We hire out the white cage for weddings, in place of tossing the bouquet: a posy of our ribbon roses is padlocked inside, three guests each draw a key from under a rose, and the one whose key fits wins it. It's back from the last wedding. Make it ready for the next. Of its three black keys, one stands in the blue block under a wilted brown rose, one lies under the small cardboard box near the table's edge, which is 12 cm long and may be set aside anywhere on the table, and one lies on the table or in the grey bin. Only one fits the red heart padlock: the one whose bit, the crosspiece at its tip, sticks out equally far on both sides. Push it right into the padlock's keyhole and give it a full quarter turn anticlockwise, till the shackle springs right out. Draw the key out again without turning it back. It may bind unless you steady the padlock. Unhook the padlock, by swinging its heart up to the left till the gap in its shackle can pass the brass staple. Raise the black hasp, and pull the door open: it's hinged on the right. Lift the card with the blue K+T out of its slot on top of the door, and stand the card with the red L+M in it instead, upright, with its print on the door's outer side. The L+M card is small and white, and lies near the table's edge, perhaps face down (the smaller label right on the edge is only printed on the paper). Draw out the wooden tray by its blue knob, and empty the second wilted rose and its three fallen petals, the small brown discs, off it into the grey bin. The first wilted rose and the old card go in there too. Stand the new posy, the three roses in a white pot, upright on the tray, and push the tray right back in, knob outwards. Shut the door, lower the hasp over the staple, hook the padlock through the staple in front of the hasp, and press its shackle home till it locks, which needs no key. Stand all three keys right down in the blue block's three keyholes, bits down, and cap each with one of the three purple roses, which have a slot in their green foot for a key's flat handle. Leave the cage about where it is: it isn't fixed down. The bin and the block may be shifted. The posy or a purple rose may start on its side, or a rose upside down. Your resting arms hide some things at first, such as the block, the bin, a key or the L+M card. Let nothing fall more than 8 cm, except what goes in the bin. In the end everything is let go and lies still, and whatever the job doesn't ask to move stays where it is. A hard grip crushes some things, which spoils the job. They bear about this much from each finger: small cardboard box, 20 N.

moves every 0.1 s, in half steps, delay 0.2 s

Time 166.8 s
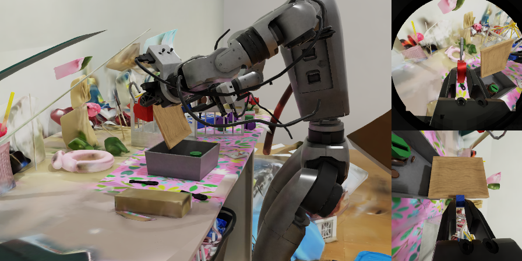C513 R494557540411535472463407502014e533521587 L475545497439542567574500567016e543504474

R505486485521468549490
R503484487521468549490
R505484485521466549490
R505484487521468549490
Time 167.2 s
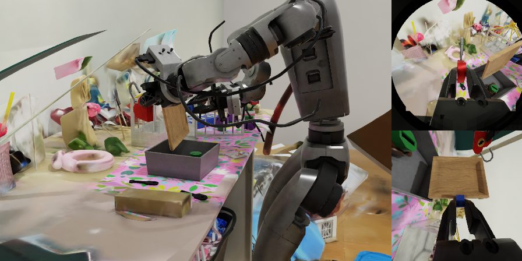C513 R496556538411519459487402484014e532521586 L475545497439542567574500567016e543504474

R505486487518470543490
R504486489517474537490
R500488492513482530490
R498488492508486525490
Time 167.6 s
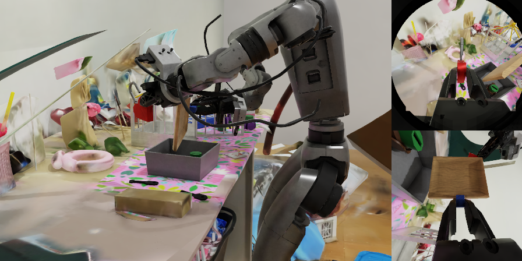C513 R498555536416506446510404474014e532521585 L475545497439542567574500567016e543504474

R495488495504492518490
R493488495503496512490
R493490495502498508490
R493488497500500508490
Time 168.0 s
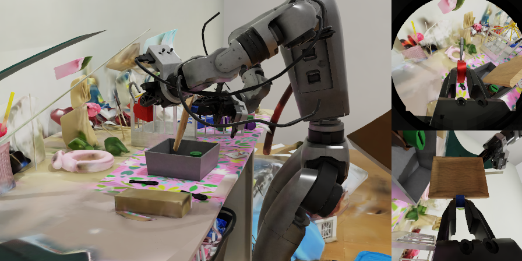C513 R499555536421500439523407471014e532521584 L475545497439542567574500567016e543504474

R493488497500500508490
R491488498500500508490
R491488498499500506490
R491488498499500506490
R493488495499500506490
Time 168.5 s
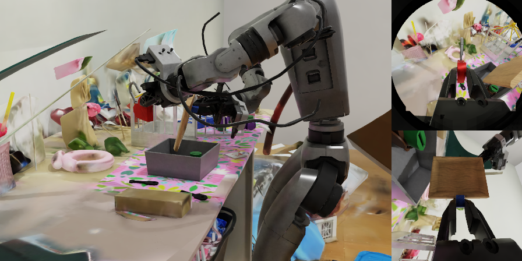C513 R499555536421500438524407471014e532521584 L475545497439542567574500567016e543504474

R493488495500500508490
R491488498502500508490
R491488498502500508490
R491490498499500506490
R491490498499500506490
R491490498499500506490
R490488500498504502490
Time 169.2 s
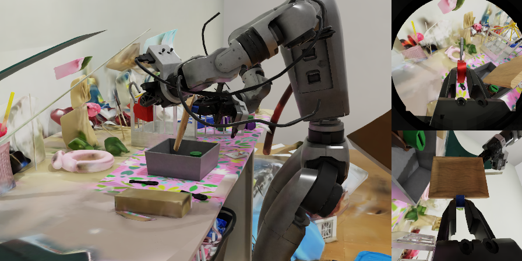C513 R499555535421499438524407471014e532521584 L475545497439542567574500567016e543504474

R488488501495508497490
R483486506488520482490
R476486514485530471490
R472484514479538460490
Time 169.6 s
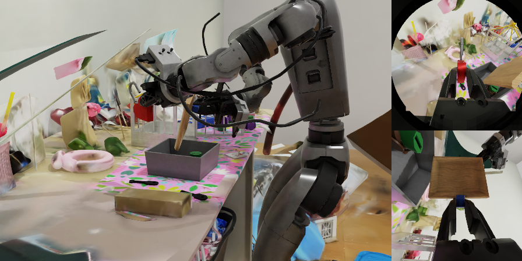C513 R499555535420501440520406473014e532521584 L475545497439542567574500567016e543504474

R472482514475540454490
R472480514473542453490
R475482516473544453490
R479486517469542454490
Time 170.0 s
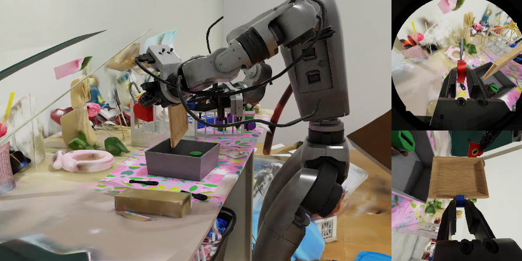C513 R496554538411517457490402483014e532520586 L475545497439542567574500567016e543504474

R484488520467542452490
R488492521461542455490
R494494520457540456490
R497496521458540458490
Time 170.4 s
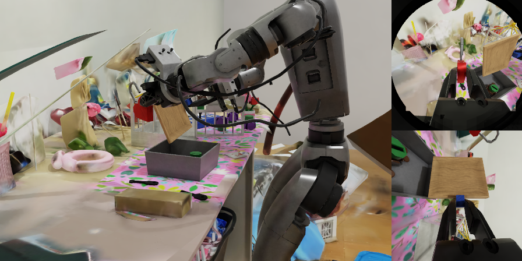C513 R495553541411535472463407503014e532520588 L475545497439542567574500567016e543504474

R497494521456540461490
R504496520456538461490
R513498520456538459490
R544506523455534457490e527530521
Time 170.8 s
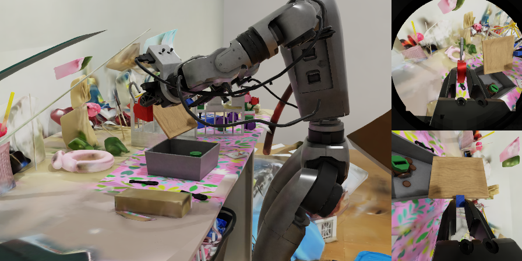C513 R496555545419556483442428539014e536526591 L475545497439542567574500567016e543504474

R574514526453530455490e540536534
R596520526451526454490
R599518523451526454490
R581516531452532460490
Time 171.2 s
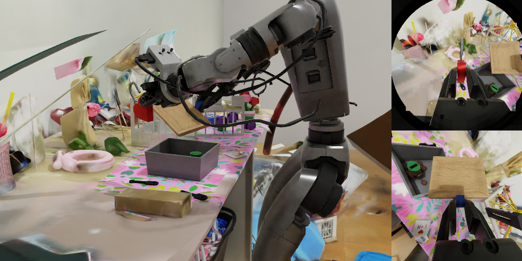C513 R505559550432572482439459567014e543532595 L475545497439542567574500567016e543504474

R565516541455538465490
R545516547458544470490e579508558
R536514549459546474490e580498556
R525514546459550481490
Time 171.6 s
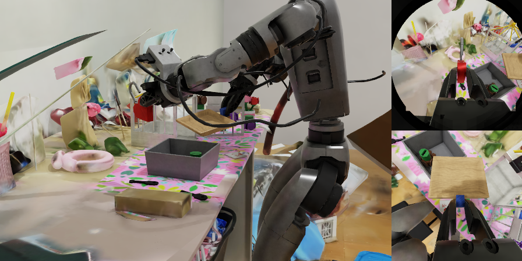C513 R520564558447581475450494587014e559539603 L475545497439542567574500567016e543504474

R517512537456552487490
R503510540460552497490
R499510539463552500490
R492508537468550505490
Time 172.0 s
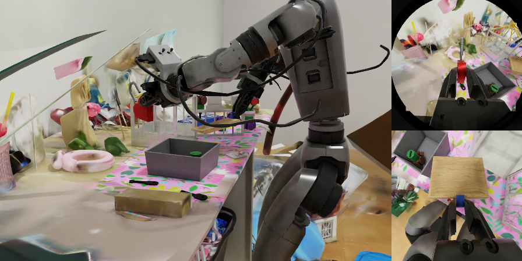C513 R527568566451582471480522596014e575539610 L475545497439542567574500567016e543504474

R489508533473548508490
R486508530479540509490
R485510524484534510490
R487508515489524507490
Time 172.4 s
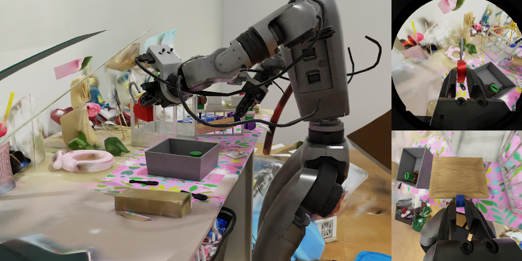C513 R528571572442577472509539591014e589537609 L475545497439542567574500567016e543504474

R494506508493516504490
R496504501497508503490
R502504498
R502502498
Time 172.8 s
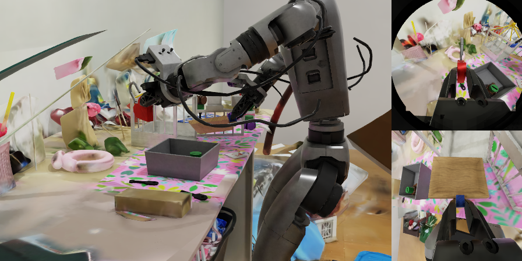C513 R526572575435573477520545587014e594537606 L475545497439542567574500567016e543504474

R505502495
R505502493
R505502493
R505502493
R505502493
R505502493
R503502495
hold
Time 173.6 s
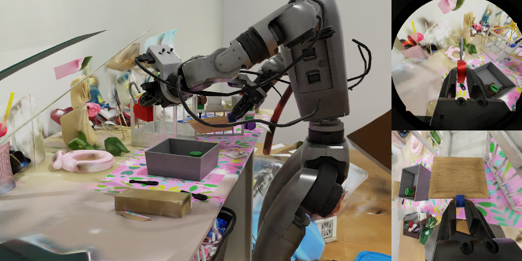C513 R526572576435572478521545587014e594537606 L475545497439542567574500567016e543504474

hold
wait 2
R491504498500506500490
R481508496500512500490
R470510494500518502490
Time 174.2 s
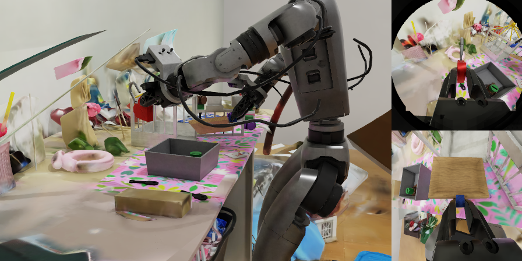C513 R526572575435572477521546586014e594537605 L475545497439542567574500567016e543504474

R466512495502520502490
R465512500504518499490
R464510502505516497490
R466510504509512496490
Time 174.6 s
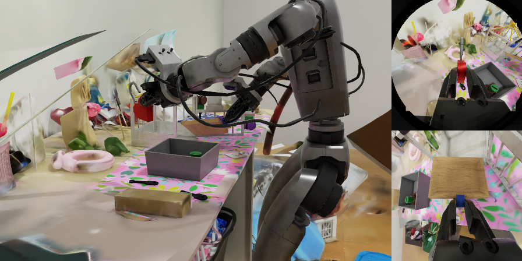C513 R521574574432572484529546584014e591541600 L475545497439542567574500567016e543504474

R468510503509510496490
R474520504523502495490
R478526503536498496490
R484530502542494497490
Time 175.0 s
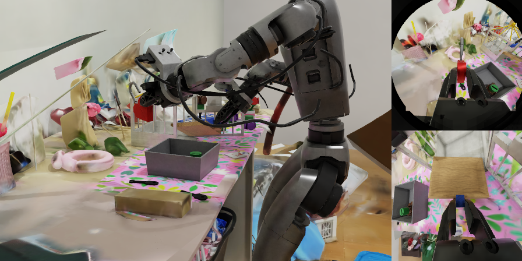C513 R514575575432573493536541583014e585544597 L475545497439542567574500567016e543504474

R488530503540494497490
R492528502534496498490
R496528499530496497490
R497526497528496498490
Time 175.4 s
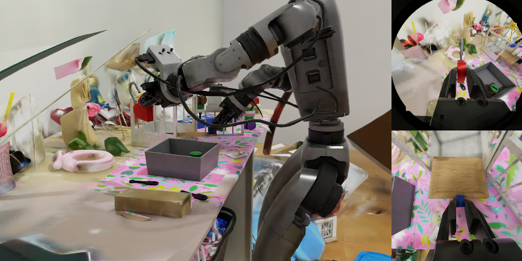C513 R512580575434575508535521591014e580545594 L475545497439542567574500567016e543504474

R497528497530496497490
R500524498524496499490
R502520498520496498490
R502512500512496497521
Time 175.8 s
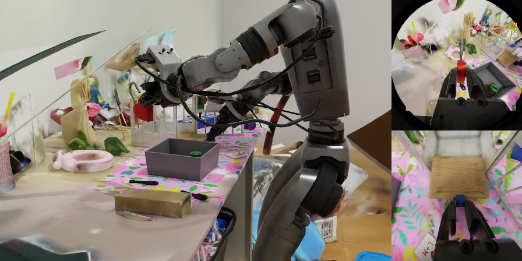C513 R511584575434573519534506594014e577546592 L475545497439542567574500567016e543504474

R502508498506498499521
R500502498502498500516
hold
R497498497
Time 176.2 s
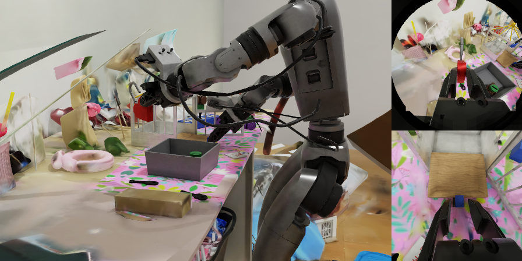C513 R511587576435573523533499594032e576546591 L475545497439542567574500567016e543504474

R499498496
R499498496
R499498496
R497498497
R497498497
R497498497
R497498497
R498498498
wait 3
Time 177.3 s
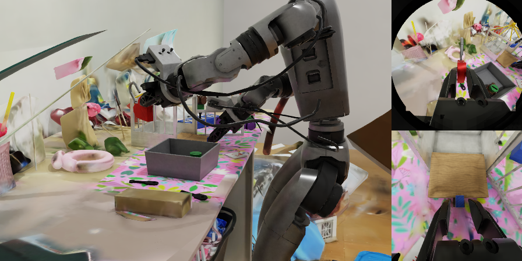C513 R511587575435573523533499595033e576546591 L475545497439542567574500567016e543504474

R500484498500492500500
R500472498500486500500
R497440503497476503500
R495418507493472506500
R491392523487478515500
R491380531482484522500
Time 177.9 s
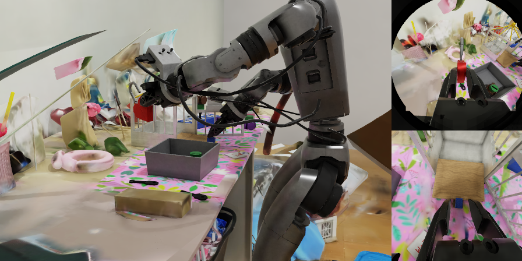C513 R511580576432572517523499597033e576545595 L475545497439542567574500567016e543504474

R494378555485496532509
R499382570490504539509
R510396590496516548511
R513402602502524553506
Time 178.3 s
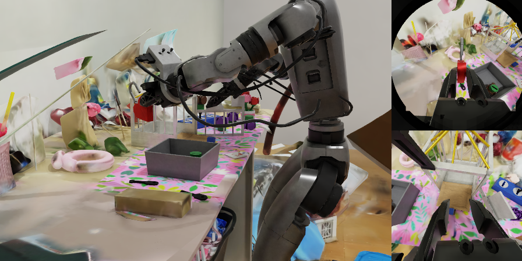C513 R510561583422562507514507599039e579541605 L475545497439542567574500567016e543504474

R521422620513536559509
R525436630518542564507
R540466632524546560510
R548486633526546554507
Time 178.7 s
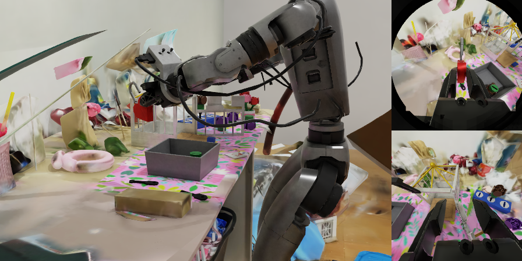C513 R514550597411544516524512596049e593535610 L475545497439542567574500567016e543504474

R560510620526544541509
R569530614523542530506
R577548604516536515507
R584562598512534506505
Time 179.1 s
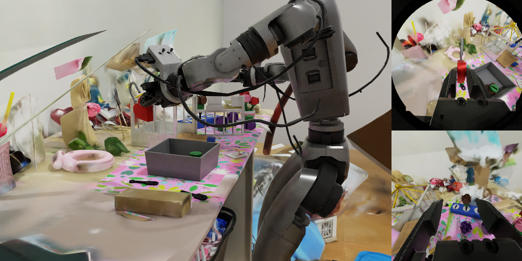C513 R523550621413511548549513586062e605532601 L475545497439542567574500567016e543504474

R588572591505528493507
R594580588498528484505
R591578576492520473506
R589576566489516468500
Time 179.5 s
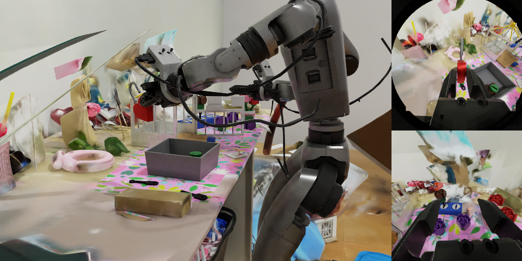C513 R535561635422506562562510577071e606534597 L475545497439542567574500567016e543504474

R575566551486510466500
R567560540486508464500
R550542530490506472500
R540528522493506479500
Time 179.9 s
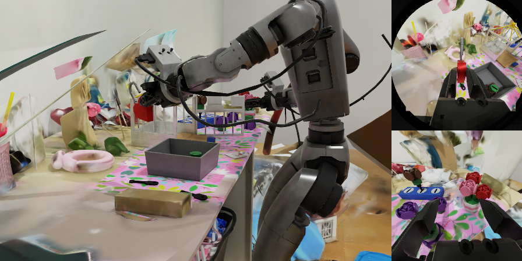C513 R547574643428523566568504573075e607532599 L475545497439542567574500567016e543504474

R528514516497504488500
R522506516501504494500
R518500514
R518500514501504496500
